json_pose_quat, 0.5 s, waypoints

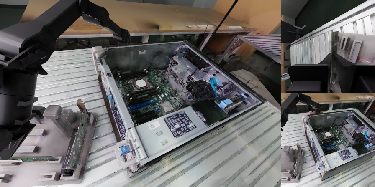R 653 -106 77, 69 -5 -73, -70 -34 -63, 4. Camera 678 157 398, -66 2 -75, -13 98 14
{"arm": {"position": [0.653, -0.106, 0.077], "rotation": [0.193, -0.754, 0.543, -0.316], "gripper": 0.004}}

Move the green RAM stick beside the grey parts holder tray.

{"arm": {"position": [0.652, -0.106, 0.084], "rotation": [0.192, -0.754, 0.543, -0.316], "gripper": 0.000}}
